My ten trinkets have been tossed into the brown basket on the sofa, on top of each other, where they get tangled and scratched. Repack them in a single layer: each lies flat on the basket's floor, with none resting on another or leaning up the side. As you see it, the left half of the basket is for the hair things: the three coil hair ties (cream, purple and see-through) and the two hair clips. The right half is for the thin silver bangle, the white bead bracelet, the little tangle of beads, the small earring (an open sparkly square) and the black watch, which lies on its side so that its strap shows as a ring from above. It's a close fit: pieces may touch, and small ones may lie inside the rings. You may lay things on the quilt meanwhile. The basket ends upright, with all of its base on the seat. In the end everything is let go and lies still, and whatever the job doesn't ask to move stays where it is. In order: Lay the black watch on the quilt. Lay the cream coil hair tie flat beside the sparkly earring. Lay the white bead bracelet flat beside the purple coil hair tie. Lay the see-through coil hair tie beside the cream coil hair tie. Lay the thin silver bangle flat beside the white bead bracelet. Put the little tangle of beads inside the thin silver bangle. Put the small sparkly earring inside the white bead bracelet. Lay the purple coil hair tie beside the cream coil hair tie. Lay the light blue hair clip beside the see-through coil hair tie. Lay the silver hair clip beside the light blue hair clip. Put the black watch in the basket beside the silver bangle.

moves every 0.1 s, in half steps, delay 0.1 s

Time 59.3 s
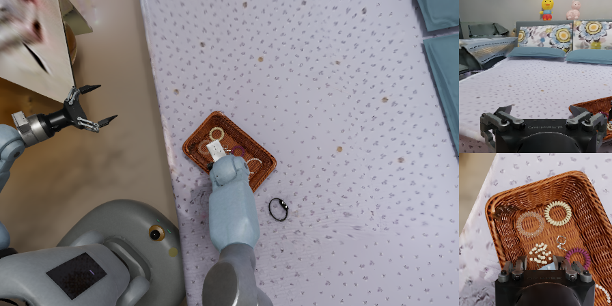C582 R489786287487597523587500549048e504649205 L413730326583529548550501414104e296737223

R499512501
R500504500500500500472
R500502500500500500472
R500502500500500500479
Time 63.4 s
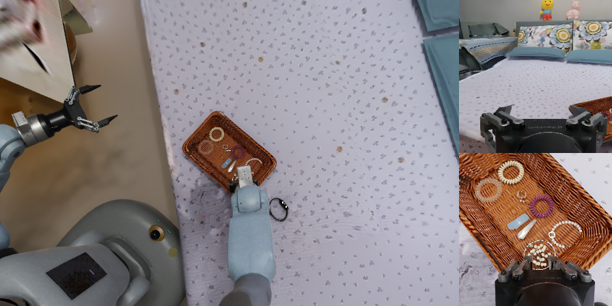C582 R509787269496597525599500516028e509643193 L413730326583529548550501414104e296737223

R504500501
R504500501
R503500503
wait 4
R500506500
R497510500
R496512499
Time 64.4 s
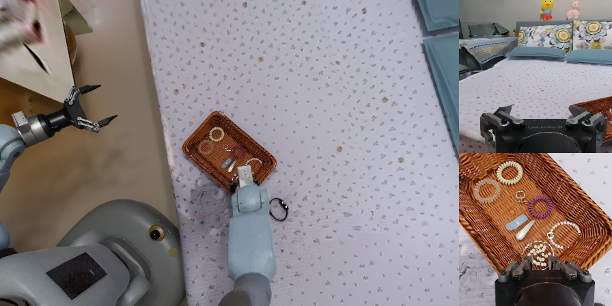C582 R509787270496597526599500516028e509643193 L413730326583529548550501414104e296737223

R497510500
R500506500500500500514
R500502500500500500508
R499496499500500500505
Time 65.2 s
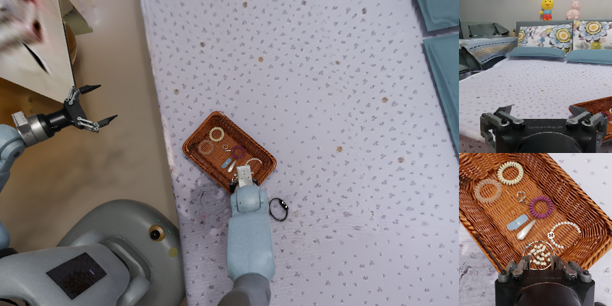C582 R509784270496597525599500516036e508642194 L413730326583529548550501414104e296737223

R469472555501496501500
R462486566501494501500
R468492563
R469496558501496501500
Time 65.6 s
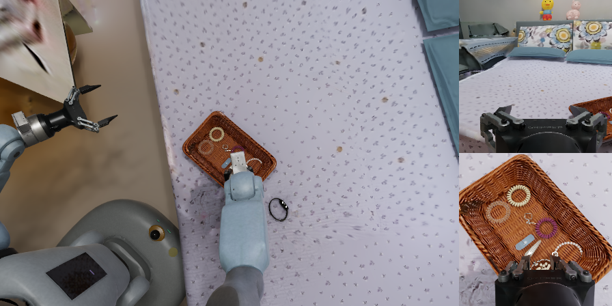C582 R504778280495596526598500517036e505639197 L413730326583529548550501414104e296737223

R473500548
R481500539
R486500528
R488500522500498500500
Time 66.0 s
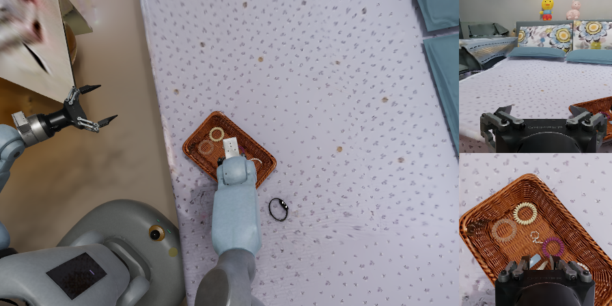C582 R499778289495596526598500519036e502641204 L413730326583529548550501414104e296737223

R488502519
R487500518e502512507
R489500515e503512503
R491500513
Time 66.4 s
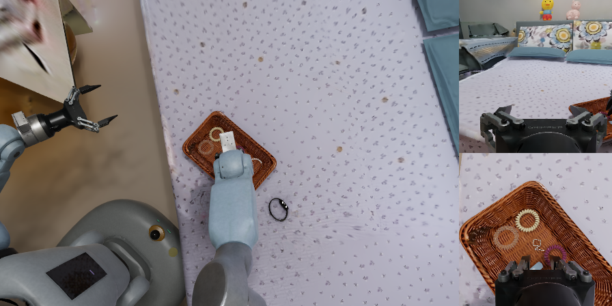C582 R497778292495596526598500520036e501643206 L413730326583529548550501414104e296737223

R492500512
R489500512500498500500
R493500510
R495500506
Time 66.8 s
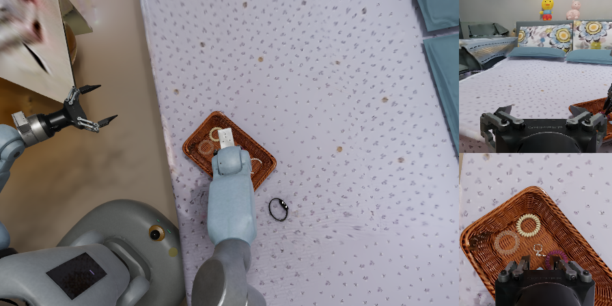C582 R496778295495596527598500521036e500644207 L413730326583529548550501414104e296737223

hold
R496502499
R496502499
hold
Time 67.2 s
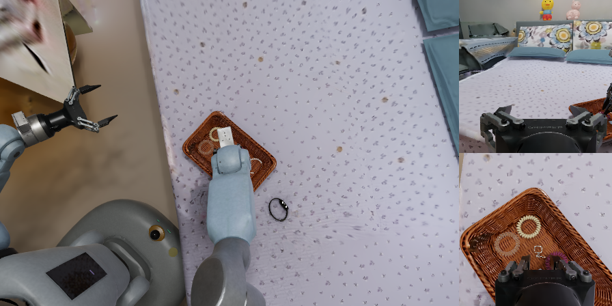C582 R496778296495596527598500521036e500645208 L413730326583529548550501414104e296737223

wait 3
R498526509500500500491
R495552517500500500491
R494558516500500500494
R501546511e512548508
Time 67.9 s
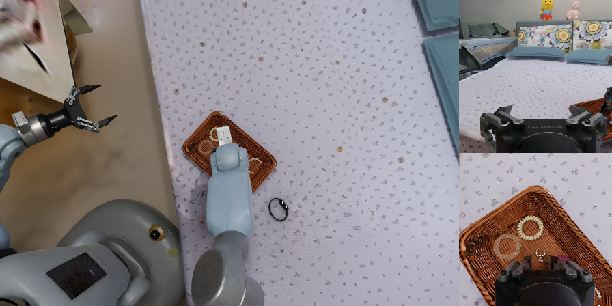C582 R494784298494596526598500521028e500649211 L413730326583529548550501414104e296737223

R506526505e514532496
R503512503
R503500503501500501480
R504500501500500500480
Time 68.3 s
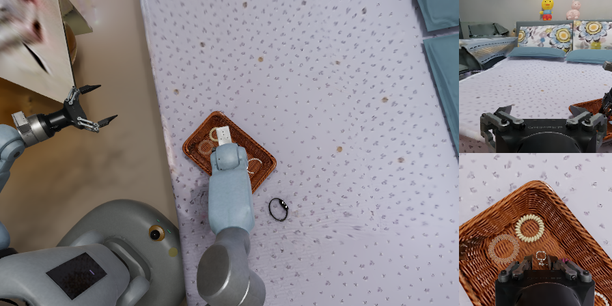C582 R494789299494596526598500521028e501655212 L413730326583529548550501414104e296737223

R503500500500500500486
R501500501500500500493
R500500500500500500493
R500500500500500500493
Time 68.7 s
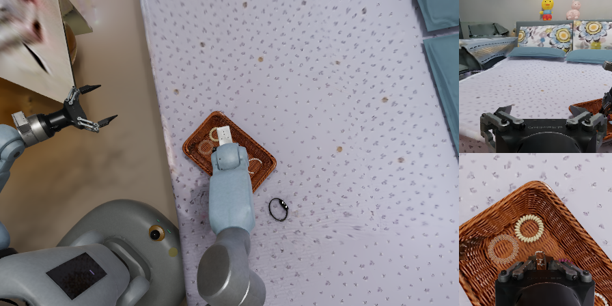C582 R494789299494596526598500521015e501654211 L413730326583529548550501414104e296737223

R500488500
R500476500
R501450501
R500430500
R500450503
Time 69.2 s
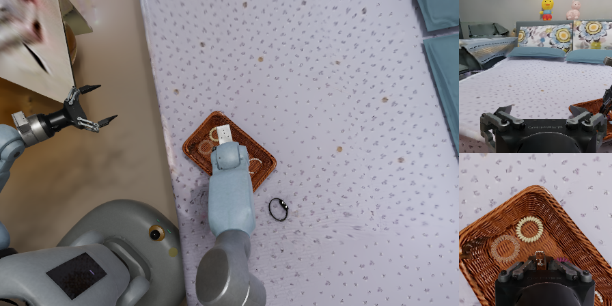C582 R495783299494596526598500521015e501651210 L413730326583529548550501414104e296737223

R499482501
R497502494
R498500496
hold
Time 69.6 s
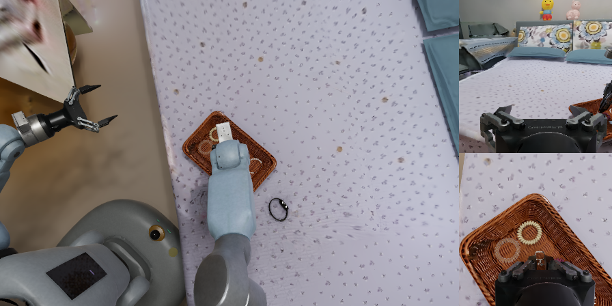C582 R494779299494596527598500521015e501648209 L413730326583529548550501414104e296737223

hold
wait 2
R526500483500496500490
R551502468500490500490
R550502472501494499490
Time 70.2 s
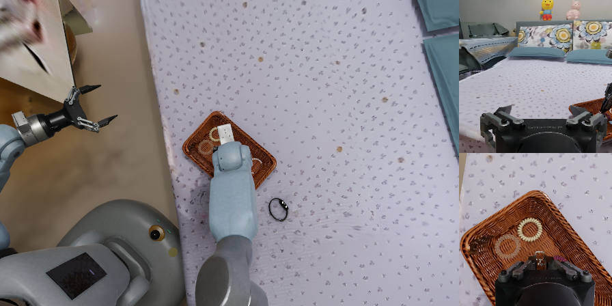C582 R497779296493596526597501524015e502647207 L413730326583529548550501414104e296737223

R546500476501494499490
R549500469501488499490
R567502461501490499490
R547498478
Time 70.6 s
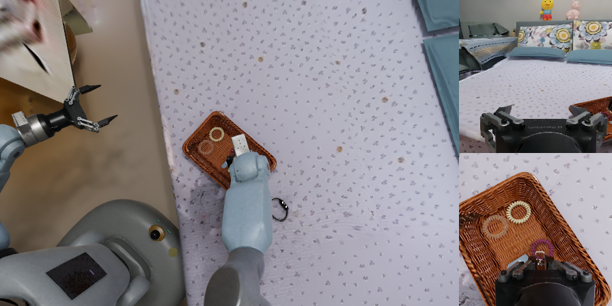C582 R507779290491596526595500531015e505647202 L413730326583529548550501414104e296737223

R541508481500494500490
R539516481500490500490
R548520476501494499490
R536516481
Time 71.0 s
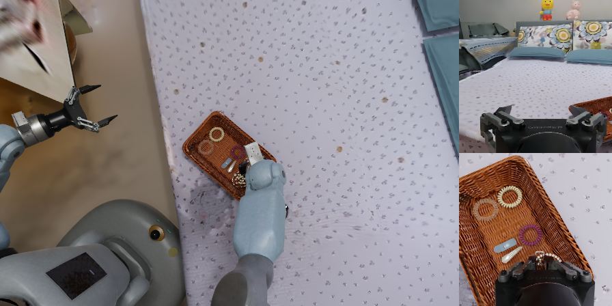C582 R515781285490596525593500536015e507648199 L413730326583529548550501414104e296737223

R522512488500498500490
R510516495
R504520501e510522498
R501522501e510522498
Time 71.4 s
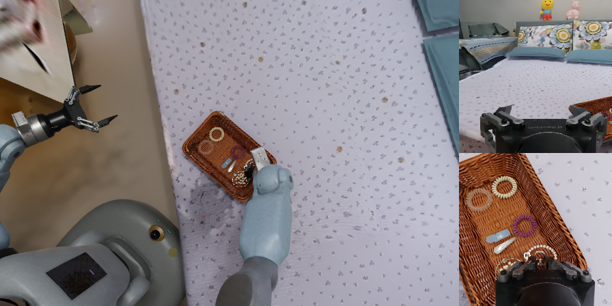C582 R519784282490596525593500537015e509650198 L413730326583529548550501414104e296737223

R500518503
R502514504
R502514504
R502514504
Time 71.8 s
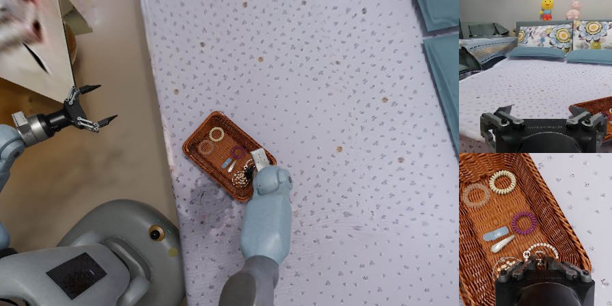C582 R519787282490596525593500537015e510653198 L413730326583529548550501414104e296737223

R500510506
R500506506
R500502506
R499500504
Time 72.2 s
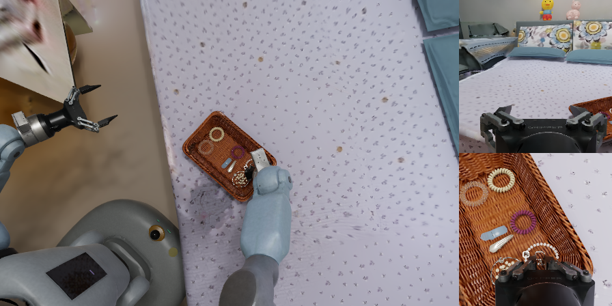C582 R519789282490596525593500537015e510654199 L413730326583529548550501414104e296737223

R500500506
R499500504
hold
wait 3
R500500500500498500514
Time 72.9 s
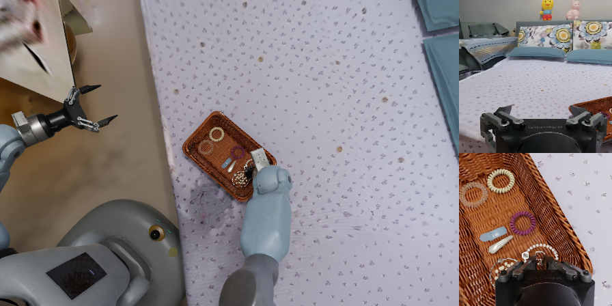C582 R519789283490596525593500537015e510654199 L413730326583529548550501414104e296737223

R500500500500498500507
R501496499500500500505
R503492500
R503464500
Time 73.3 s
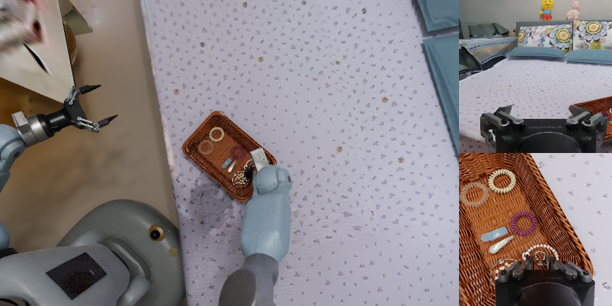C582 R519789283490596525592500538022e510654199 L413730326583529548550501414104e296737223

R500440500
R496446507501508499500
R486464512503518500500
R478484512503526503500
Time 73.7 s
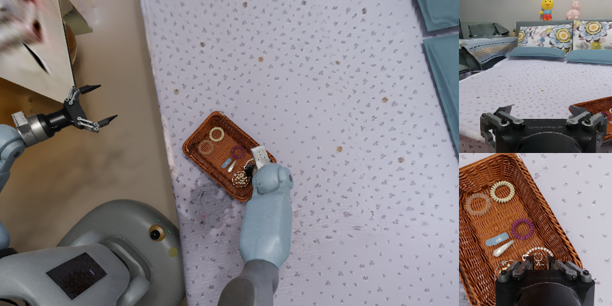C582 R519780284492596527594499533022e509649197 L413730326583529548550501414104e296737223

R478490515504534501500
R475496515504532501500
R472498513503526503500
R479500511503522503500e489488512
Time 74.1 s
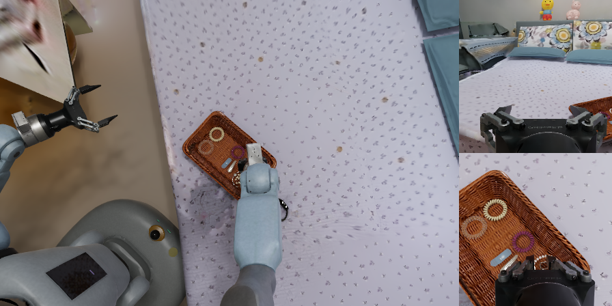C582 R515778288498595531599499511022e510648195 L413730326583529548550501414104e296737223

R486502504501512501500e485484516
R493500502501508499500
R496498504501514499500
R488500508501516501500
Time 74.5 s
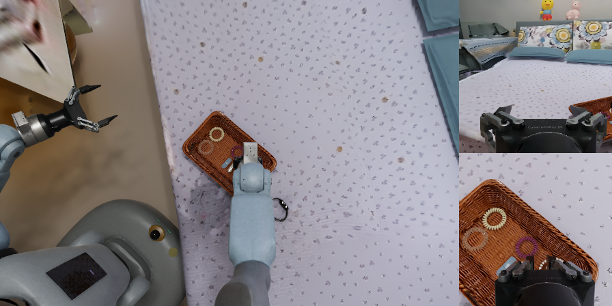C582 R513778289501595533600500499022e508646197 L413730326583529548550501414104e296737223

R485498511501514501500
R488500508503510500500e491494510
R490500505
hold
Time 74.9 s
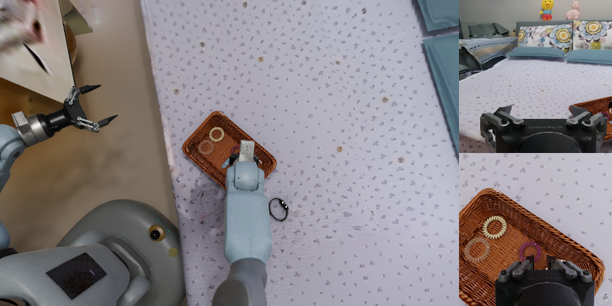C582 R511778291503594534600500490022e508646198 L413730326583529548550501414104e296737223

R504500498
hold
hold
hold
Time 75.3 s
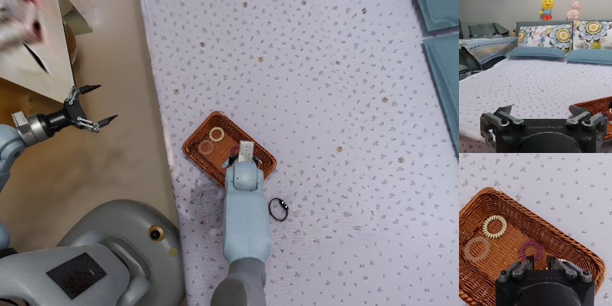C582 R511778291504594534600500490022e507646199 L413730326583529548550501414104e296737223

hold
R502526507
R502552515
R502560513
R502548510
R505526507
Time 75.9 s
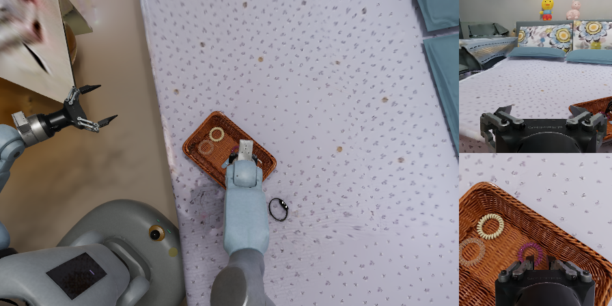C582 R511787293503594534600500490022e507652202 L413730326583529548550501414104e296737223

R501514501e507520498
R503504503500500500483e508512494
R500504500499502501483
R500500500500502500489
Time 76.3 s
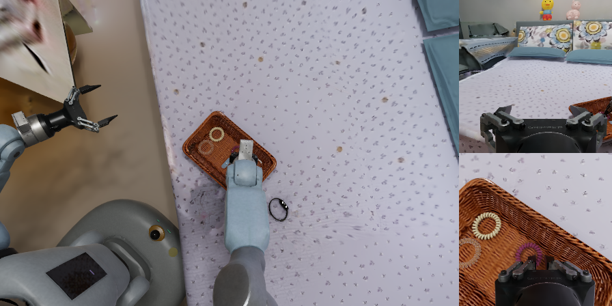C582 R511789294504594534600500490012e508655203 L413730326583529548550501414104e296737223

R500502500
hold
hold
R499488501
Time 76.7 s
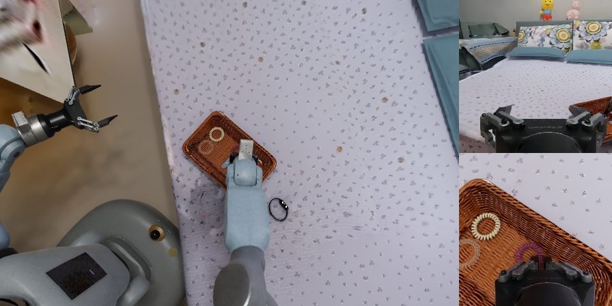C582 R511789294504594534599500490008e508655202 L413730326583529548550501414104e296737223

R500476500
R501450501
R500432500
R499452504
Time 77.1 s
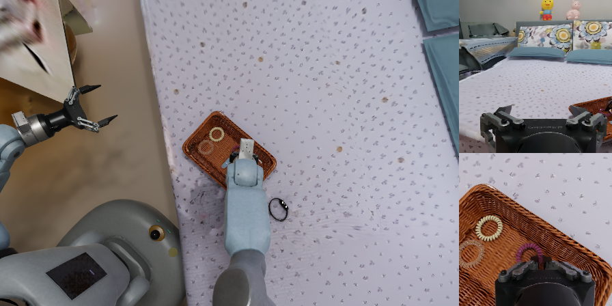C582 R511783294504594534599500489008e508652201 L413730326583529548550501414104e296737223

R499482501
R497502494
hold
hold
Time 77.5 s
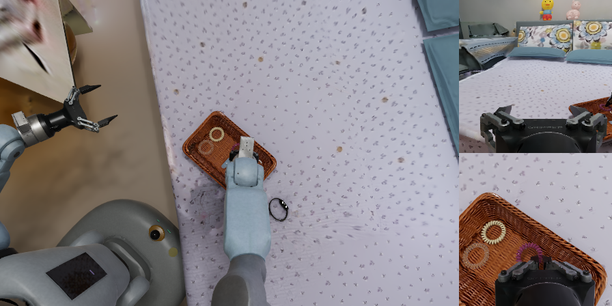C582 R511779294504594534599500490008e508648200 L413730326583529548550501414104e296737223

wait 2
R488500508500516500500
R473500518500532500500
R453502528500534500500
R454508524499536501500
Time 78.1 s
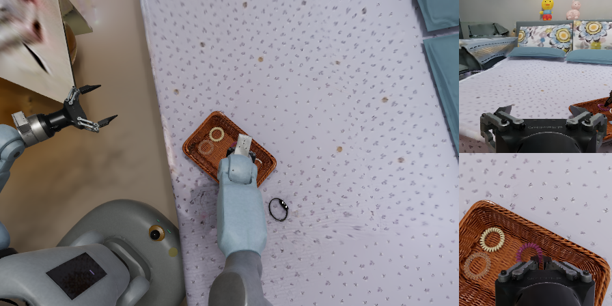C582 R509779296510594533596499474008e507649201 L413730326583529548550501414104e296737223

R464520519501526501500e511550512
R475526515501516501500e521564500
R485526508500512503500
R491518510
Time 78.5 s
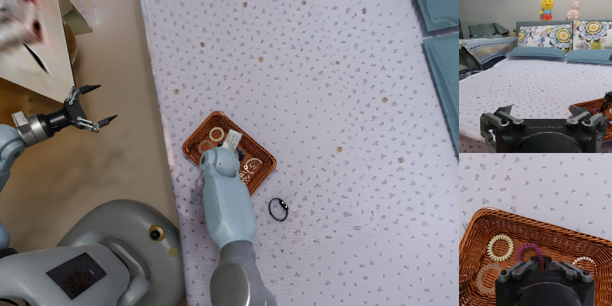C582 R503783298515594530590499457008e507657204 L413730326583529548550501414104e296737223

R496518507e515540492
R499518504e521546486
R496518502
R499514504
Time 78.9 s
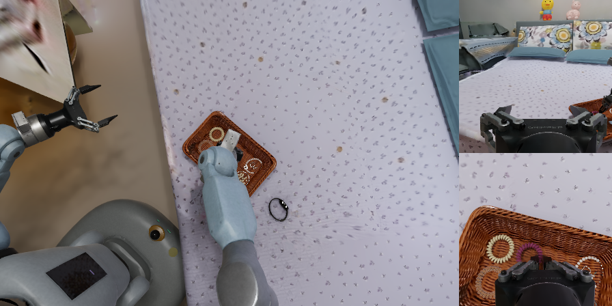C582 R502786299515594530590499456008e509663204 L413730326583529548550501414104e296737223

R500514503
R499516504e508530494
R499512504e510528492
R499506501
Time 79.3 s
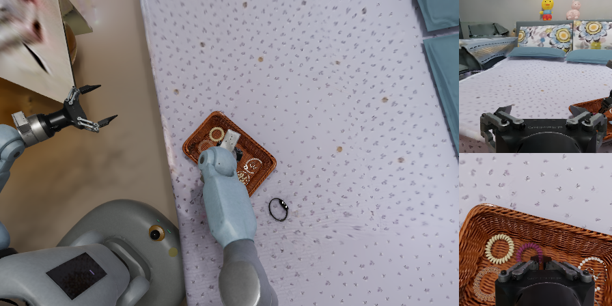C582 R502789299515594530590499456008e510667203 L413730326583529548550501414104e296737223

hold
hold
hold
R501500501500500500508
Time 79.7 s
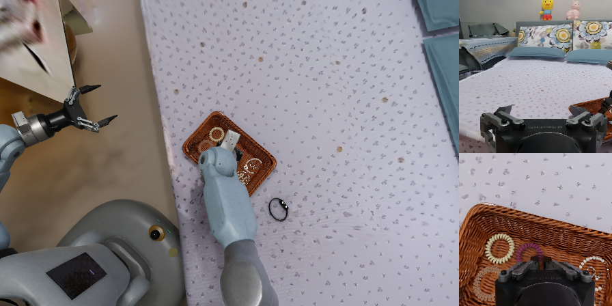C582 R502789299515594530590500456008e511668203 L413730326583529548550501414104e296737223

R500500500500500500508
R500496500500500500506
R499492501
R497468500500500500506
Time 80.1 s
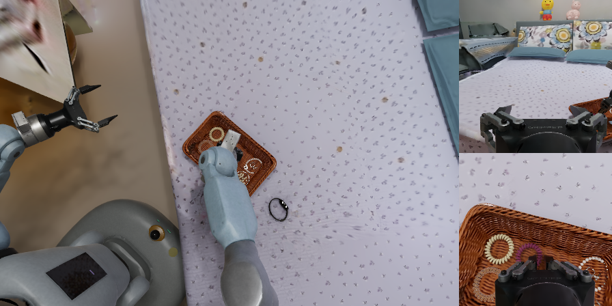C582 R502789299515594530590500456014e511668202 L413730326583529548550501414104e296737223

R497444500500500500506e510482477
R489442482503508500500e518486465
R475456462503516500500
R462480450499518501500
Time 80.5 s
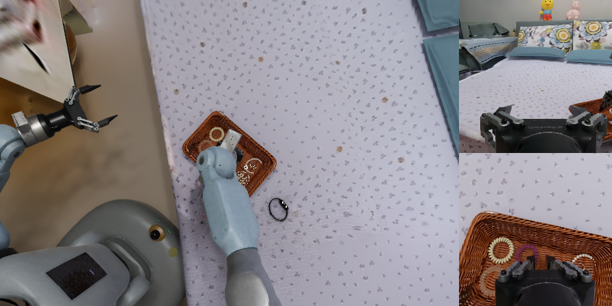C582 R503780296517594530587499451020e513666198 L413730326583529548550501414104e296737223

R464492457500514503500
R474498463501512501500e518532471
R480498468500512500500e518540471
R476504479500508503500
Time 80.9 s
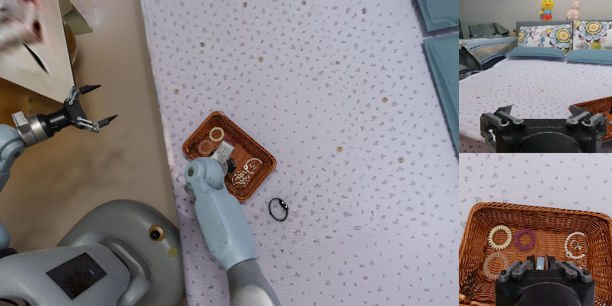C582 R499778289521594528582499442020e515666194 L413730326583529548550501414104e296737223

R481502483500504503500
R488500484500506500500
R488500484e508532485
R485500487500504500500e509538484
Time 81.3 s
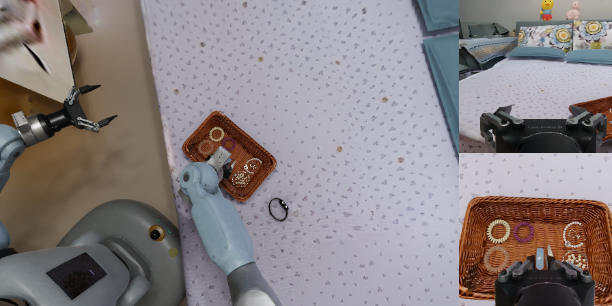C582 R496778284522594527578499438020e517670191 L413730326583529548550501414104e296737223

R485504484500506503500
R485500489500506503500
R492500490
R496500496e504520493
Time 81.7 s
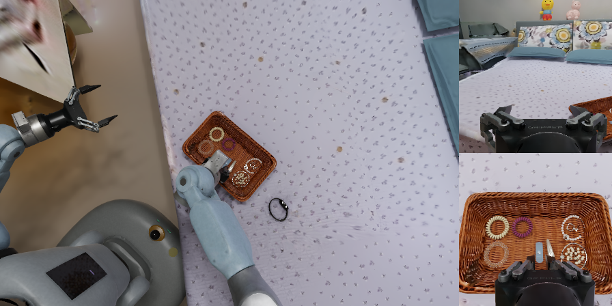C582 R494778282522594525576500435020e518674189 L413730326583529548550501414104e296737223

R497500497e504520493
R493502499
R494500500
R496500499
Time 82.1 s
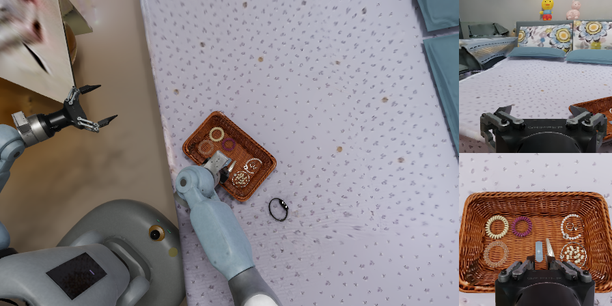C582 R494778282522594525575500434020e519676188 L413730326583529548550501414104e296737223

hold
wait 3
R506526508
R514550515
R515558508
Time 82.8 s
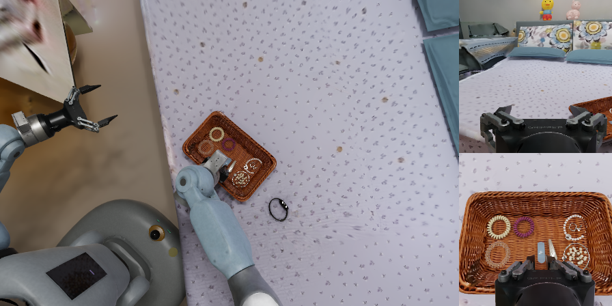C582 R494781283522594526576500435020e518678189 L413730326583529548550501414104e296737223

R513548504e496548502
R507528504e498540496
R503516500
R506502503501502499486
